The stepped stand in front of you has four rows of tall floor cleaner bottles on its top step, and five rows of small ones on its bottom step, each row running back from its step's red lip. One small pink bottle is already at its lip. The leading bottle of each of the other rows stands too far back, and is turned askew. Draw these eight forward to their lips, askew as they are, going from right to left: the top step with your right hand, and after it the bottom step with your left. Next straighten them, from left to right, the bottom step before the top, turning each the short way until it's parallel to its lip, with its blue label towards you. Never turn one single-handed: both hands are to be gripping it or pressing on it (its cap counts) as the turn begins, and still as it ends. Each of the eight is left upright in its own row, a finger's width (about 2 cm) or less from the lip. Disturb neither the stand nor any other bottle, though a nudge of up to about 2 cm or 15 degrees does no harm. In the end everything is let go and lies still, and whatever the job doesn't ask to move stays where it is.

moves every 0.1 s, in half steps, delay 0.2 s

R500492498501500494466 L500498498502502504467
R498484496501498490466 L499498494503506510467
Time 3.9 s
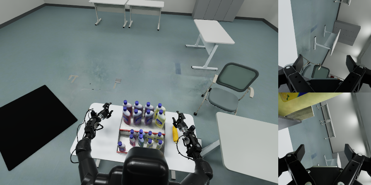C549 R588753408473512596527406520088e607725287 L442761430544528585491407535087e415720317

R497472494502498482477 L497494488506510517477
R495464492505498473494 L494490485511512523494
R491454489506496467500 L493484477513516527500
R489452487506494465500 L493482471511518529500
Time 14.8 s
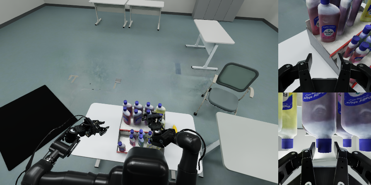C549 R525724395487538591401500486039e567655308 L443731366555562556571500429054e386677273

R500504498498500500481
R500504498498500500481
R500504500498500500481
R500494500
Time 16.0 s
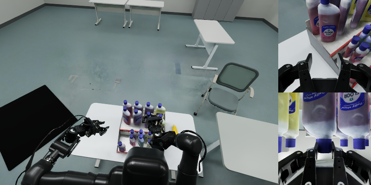C549 R524723388487541590401500486030e565651304 L443731366555562556571500429054e386677273

R494488481e478482484
R492486485
R493492491
R495498494
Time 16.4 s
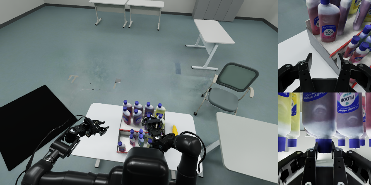C549 R524723383487540591401500486030e562648302 L443731366555562556571500429054e386677273

R495500494
R498502498
R496504502e482502502
R498502502e484500500
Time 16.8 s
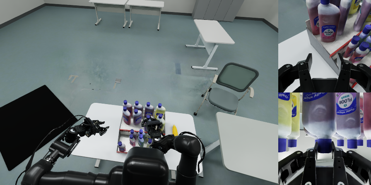C549 R524723381487540591401500486030e561648302 L443731366555562556571500429054e386677273

hold
hold
hold
R500502500500500498525
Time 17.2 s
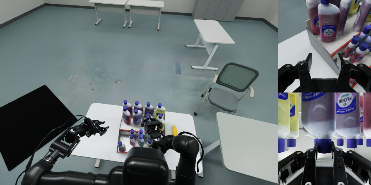C549 R523723382486538591401499486030e560648302 L443731366555562556571500429054e386677273

R500500500500500498525
R502478500500496500519
R504456500498492500500
R479444510494484499500
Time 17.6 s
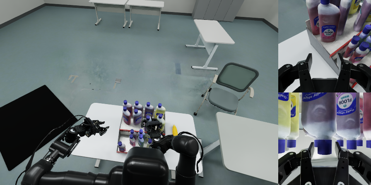C549 R523724381486540591401500485051e560647301 L443731366555562556571500429054e386677273

R452440521492478499500
R437456529494480501500
R441482529496486500500
R448502522496488498500
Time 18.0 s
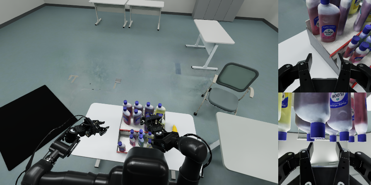C549 R517715383476546586404500473053e565644297 L443731366555562556571500429054e386677273

R459504514498490498500
R467504512498492500500
R471504509498494500500
R477504509498494498500
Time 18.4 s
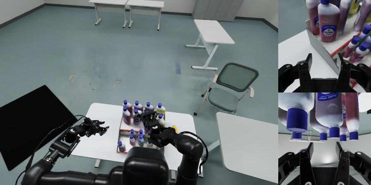C549 R508715387470548582406500466053e562645299 L443731366555562556571500429054e386677273

R479504506e504514516
R483502508e508514515
R485504508498496502500
R487502507
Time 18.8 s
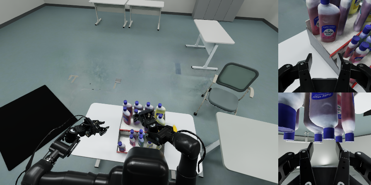C549 R504716389468550581407501463053e561647302 L443731366555562556571500429054e386677273

R485502506500496500500
R486500503
R492498501
R496498500
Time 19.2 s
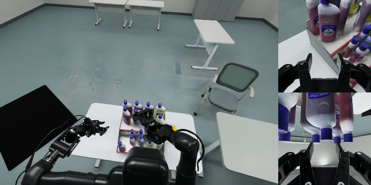C549 R502717390466550580408500461053e561649303 L443731366555562556571500429054e386677273

R496498500
R496498500
R496498500
hold
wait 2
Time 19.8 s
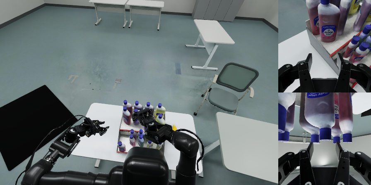C549 R501717390466550579408500460053e561650304 L443731366555562556571500429054e386677273

R495512509
R492526515
R492534517
R494534519
R496526515500500500490e505528524
R497518508500500500490e512524519
